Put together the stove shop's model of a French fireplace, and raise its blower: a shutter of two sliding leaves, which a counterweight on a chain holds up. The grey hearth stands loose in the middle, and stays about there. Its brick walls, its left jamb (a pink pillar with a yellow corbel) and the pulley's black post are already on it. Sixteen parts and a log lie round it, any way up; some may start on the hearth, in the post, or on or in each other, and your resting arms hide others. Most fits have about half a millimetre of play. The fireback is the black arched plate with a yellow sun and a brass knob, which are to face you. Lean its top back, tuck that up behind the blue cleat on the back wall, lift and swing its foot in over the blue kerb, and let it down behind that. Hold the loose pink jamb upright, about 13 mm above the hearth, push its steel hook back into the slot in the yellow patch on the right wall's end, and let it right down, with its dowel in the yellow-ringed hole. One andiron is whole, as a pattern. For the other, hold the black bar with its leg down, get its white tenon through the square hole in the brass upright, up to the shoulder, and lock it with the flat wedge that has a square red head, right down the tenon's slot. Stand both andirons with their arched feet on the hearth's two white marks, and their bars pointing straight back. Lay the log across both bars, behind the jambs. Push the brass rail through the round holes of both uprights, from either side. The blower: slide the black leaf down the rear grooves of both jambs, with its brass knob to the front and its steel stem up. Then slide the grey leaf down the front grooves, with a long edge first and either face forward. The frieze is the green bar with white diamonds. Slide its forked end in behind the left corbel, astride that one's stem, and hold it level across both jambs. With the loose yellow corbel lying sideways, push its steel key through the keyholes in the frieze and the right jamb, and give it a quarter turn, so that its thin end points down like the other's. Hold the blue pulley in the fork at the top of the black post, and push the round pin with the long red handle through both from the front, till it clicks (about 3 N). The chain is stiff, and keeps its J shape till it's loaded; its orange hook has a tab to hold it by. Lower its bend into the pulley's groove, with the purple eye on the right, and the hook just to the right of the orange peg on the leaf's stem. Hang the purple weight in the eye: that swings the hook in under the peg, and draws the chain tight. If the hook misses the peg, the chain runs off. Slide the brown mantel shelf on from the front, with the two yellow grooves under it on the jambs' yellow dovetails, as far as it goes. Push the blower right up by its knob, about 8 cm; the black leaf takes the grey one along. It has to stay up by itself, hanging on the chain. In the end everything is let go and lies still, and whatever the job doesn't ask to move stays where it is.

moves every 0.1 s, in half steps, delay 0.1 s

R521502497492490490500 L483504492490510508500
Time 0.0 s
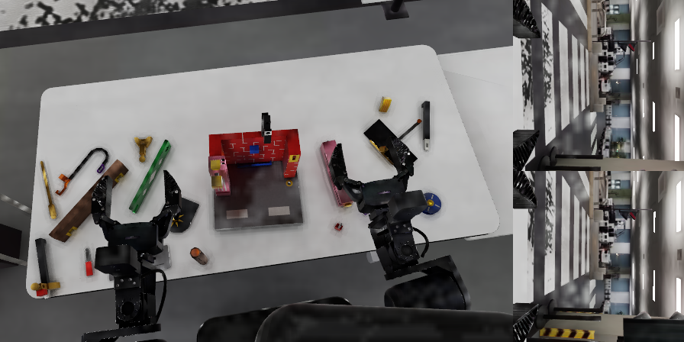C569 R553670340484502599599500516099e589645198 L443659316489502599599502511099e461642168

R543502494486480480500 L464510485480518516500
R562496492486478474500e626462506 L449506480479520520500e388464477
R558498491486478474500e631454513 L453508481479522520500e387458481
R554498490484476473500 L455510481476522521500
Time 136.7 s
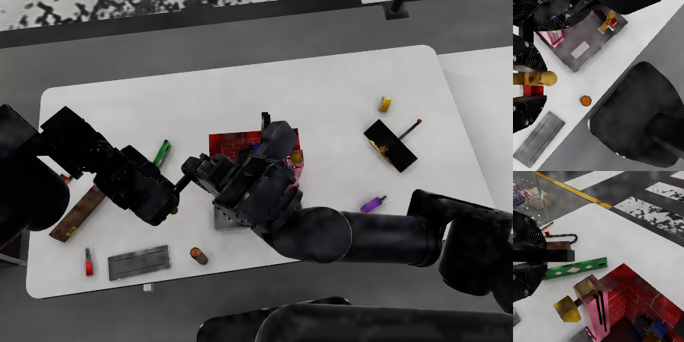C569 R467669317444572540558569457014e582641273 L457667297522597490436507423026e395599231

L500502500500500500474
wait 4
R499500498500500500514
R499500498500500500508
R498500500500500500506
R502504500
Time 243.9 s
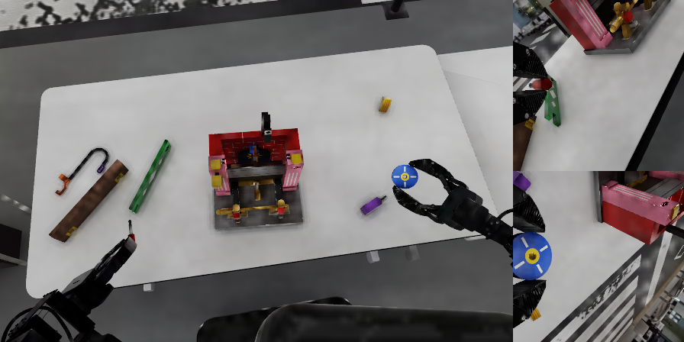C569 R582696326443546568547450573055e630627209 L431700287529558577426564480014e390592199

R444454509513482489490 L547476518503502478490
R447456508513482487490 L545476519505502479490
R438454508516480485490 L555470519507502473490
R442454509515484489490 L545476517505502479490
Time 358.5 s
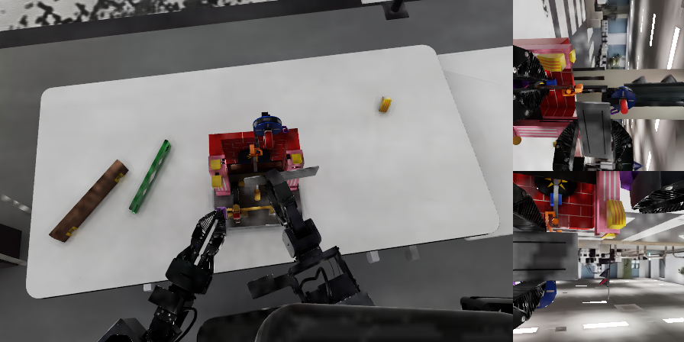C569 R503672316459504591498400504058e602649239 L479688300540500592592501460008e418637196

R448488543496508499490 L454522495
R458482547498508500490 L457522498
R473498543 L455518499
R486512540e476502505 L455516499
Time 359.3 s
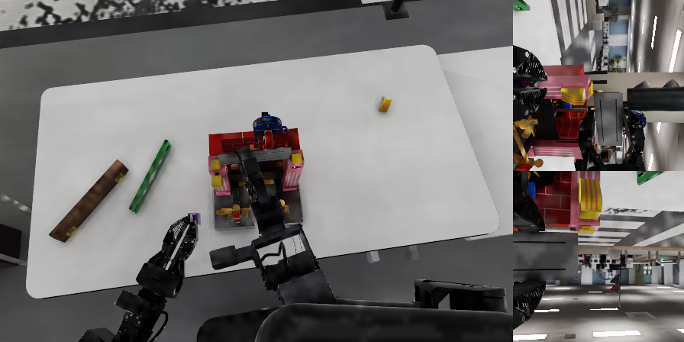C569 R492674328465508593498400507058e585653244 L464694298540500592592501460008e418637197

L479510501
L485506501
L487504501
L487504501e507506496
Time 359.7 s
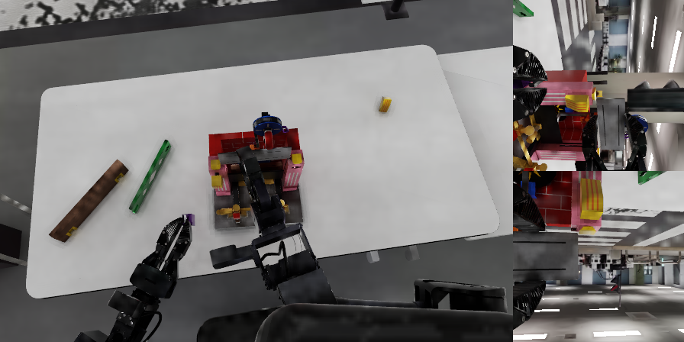C569 R492674329465508593498400507058e585653244 L460696298540500592592501460008e418637197

L487506501e509506496
L486508499
Re503498511 L492504498
Re503498511
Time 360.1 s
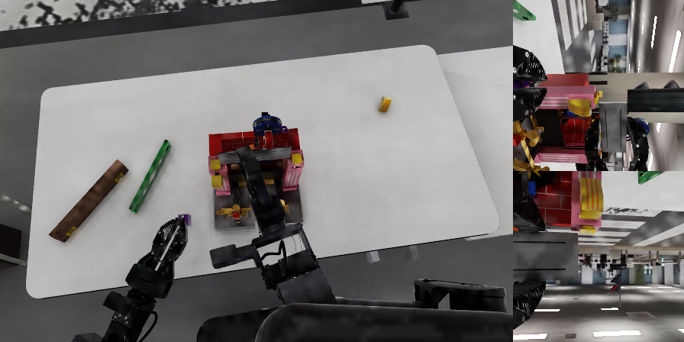C569 R492674329465508593498400507058e585653244 L458697298540500592592501460008e419638197

hold
hold
hold
R504506501
R505510505498502501490
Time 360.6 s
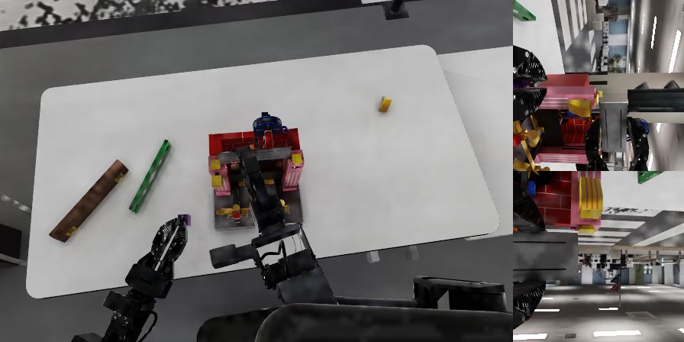C569 R492674329465507593498400507058e585652245 L458697298540500592592501460008e419638197

R504512507
R501506504
hold
hold
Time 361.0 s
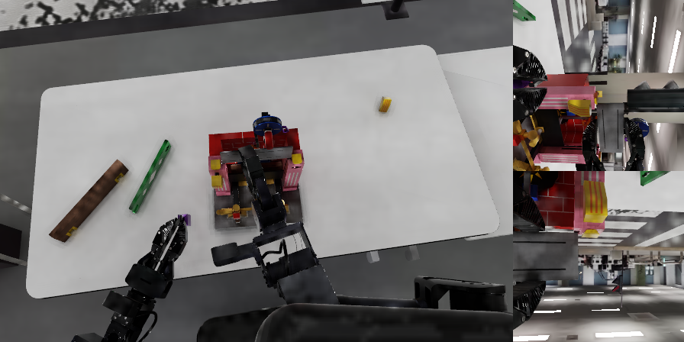C569 R492675330466508594498400508058e585652245 L458697298540500592592501460008e419638197

hold
R500502500
R500506500
R500508500
R500508500
R500508500
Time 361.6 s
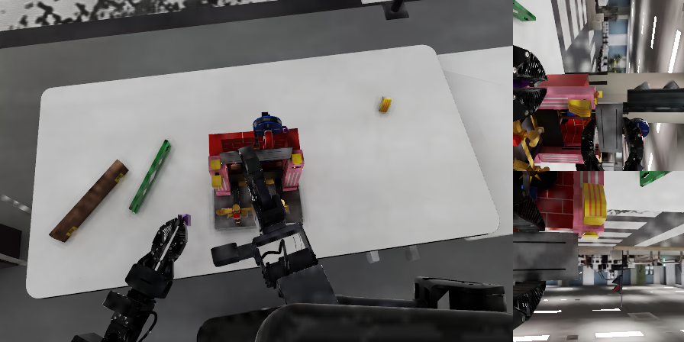C569 R492676330466508594498400508058e585652245 L458697298540500592592501460008e419638197

R500510500
R500510498
R500510498
R500510498
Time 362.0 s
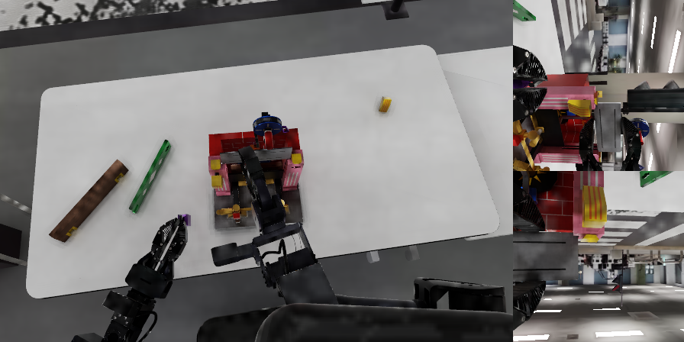C569 R492677330466507594499400507058e585653244 L458697298540500592592501460008e419638197

R500508498
R500508498e500498508
R500508498
hold
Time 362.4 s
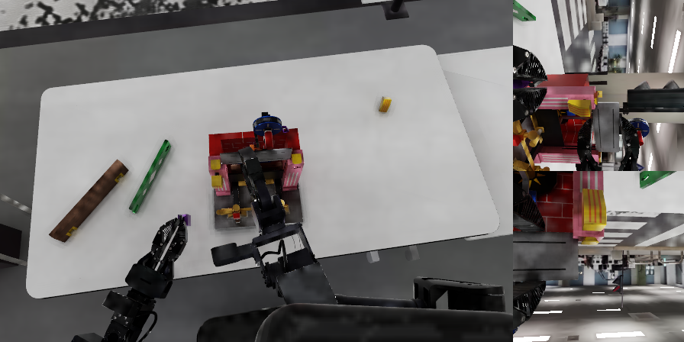C569 R492678330466508594499400508058e584652245 L458697298540500592592501460008e419638197

hold
hold
R500516498
R500532498
R500546500
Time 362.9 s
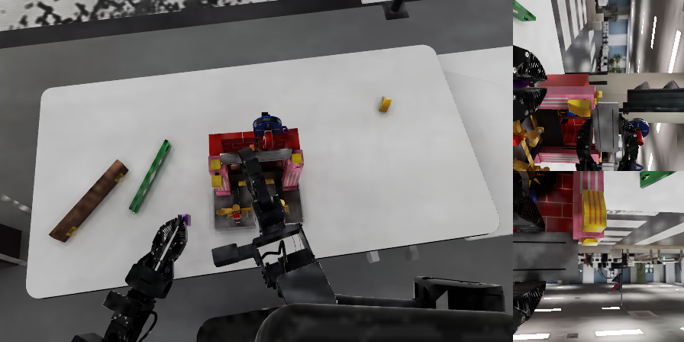C569 R492679330465507594499400507058e584653244 L458697298540500592592501460008e419638197

R500544500
R502546499
R502558499494500501490
R500534498
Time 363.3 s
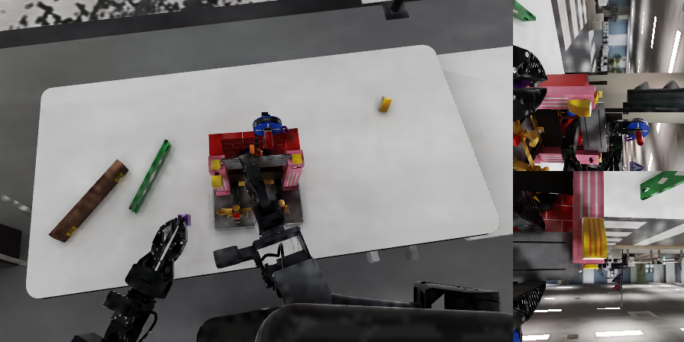C569 R492686330465506594499400507058e582653242 L458697298540500592592501460008e419638197

R500526498
R500528498
R500530498
R500520498e493498511
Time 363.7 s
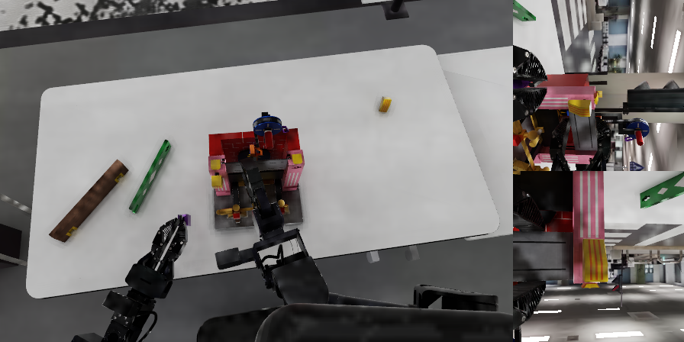C569 R492691330465507594499400507058e581653242 L458697298540500592592501460008e419638197

R500516498e495498513
R500518498
R500522498
R500524498
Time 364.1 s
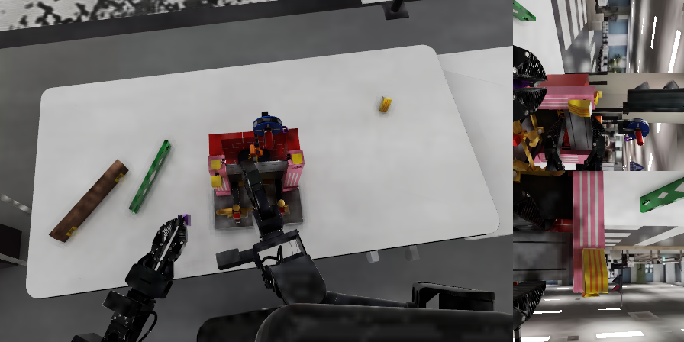C569 R492694330465507594500400507058e580653243 L458697298540500592592501460008e419638197

R500522498
R500514498
R500508498
R500506498
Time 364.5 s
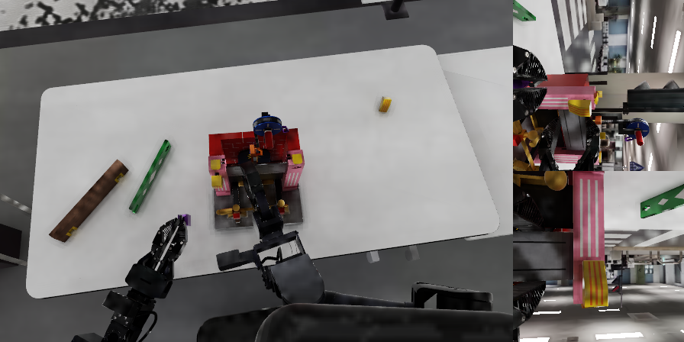C569 R492696330465507594499400507058e579653242 L458697298540500592592501460008e419638197

R500506498
R500506498
R500506498
R500506498
R500504498
R500504498
R500508498
R500512498
R500516498
R500516498
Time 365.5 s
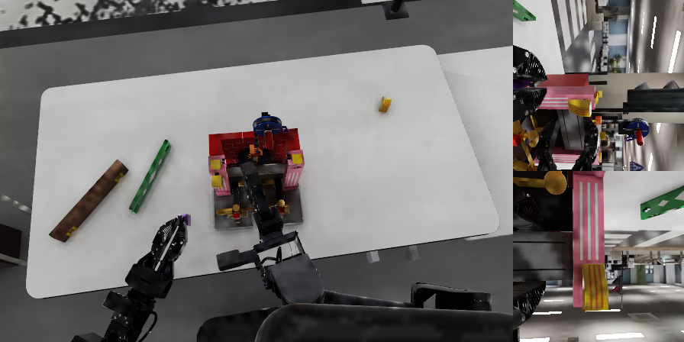C569 R492698330465507594500400507058e578653242 L458697298540500592592501460008e419638197

R500510498
R500506498
R500504498
R500504498
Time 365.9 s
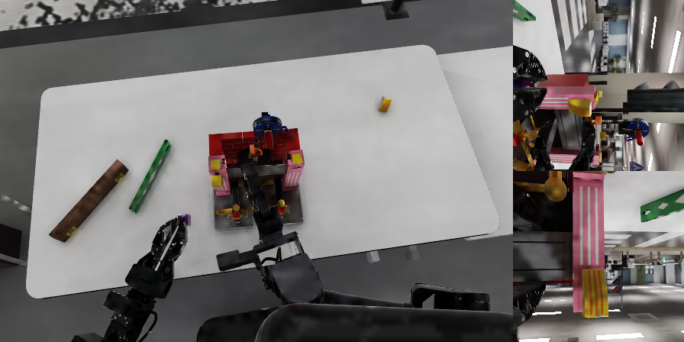C569 R492699330465507594499400507058e578653242 L458697298540500592592501460008e419638197

R500504498
R500504498
R500504498
R500504498
R500504498498502500514
R500504498498502500508
R500504498500500500506
R501498504
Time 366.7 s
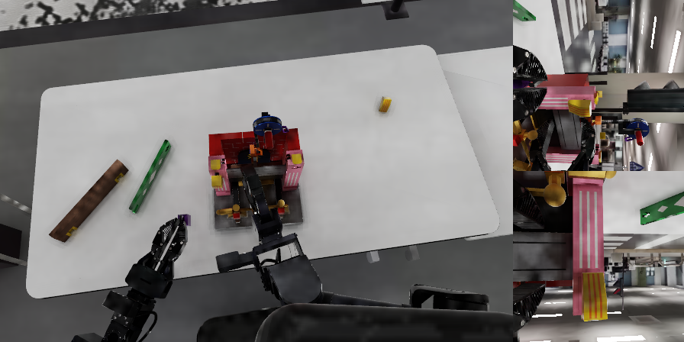C569 R492700329466508594499400508064e578653242 L458697298540500592592501460008e419638197

hold
hold
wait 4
R511496472 L518492486
R520494443 L536484470
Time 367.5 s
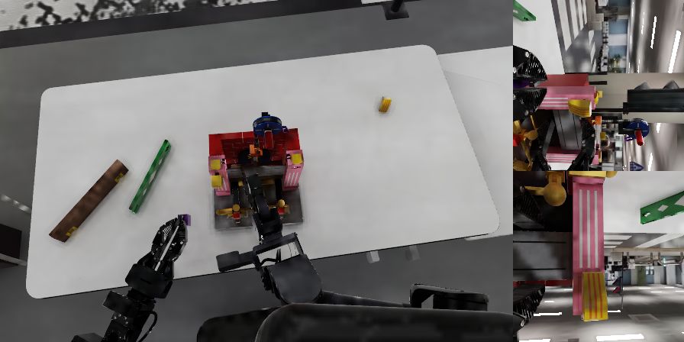C569 R493699329466507594499400508064e578653241 L458696298539500592592501461008e419638196

R513496448 L531488473
R504492448484492506496 L529488472
R506484440475488510500 L537482468
R501480435472484514500 L531488475
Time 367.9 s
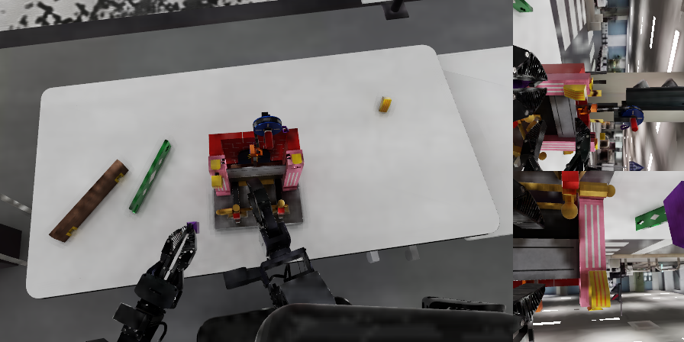C569 R496699319463514592501401515063e586653237 L465694292539500592592502461008e418636193

R493482443470484515500 L510496492
R490484454470484515495
R486484457470484515500
R486486464470484515493
